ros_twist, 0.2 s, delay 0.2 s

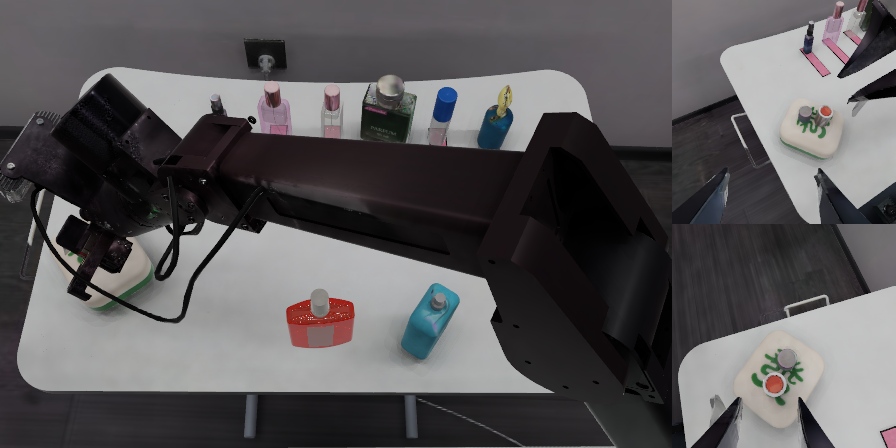R 273 231 156, 20 65 -73, 95 -30 -1, 34. L 211 371 215, 71 -40 -58, -50 -87 -1, 54. Camera -5 -5 691, 45 -1 -89, 0 -100 1

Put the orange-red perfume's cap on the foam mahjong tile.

right_twist: {linear: {x: 0.000, y: -0.001, z: 0.007}, angular: {x: 0.00, y: 0.00, z: 0.00}}
right_gripper: {position: 0.035}
left_twist: {linear: {x: 0.000, y: 0.000, z: 0.000}, angular: {x: 0.00, y: 0.00, z: 0.00}}
left_gripper: {position: 0.054}
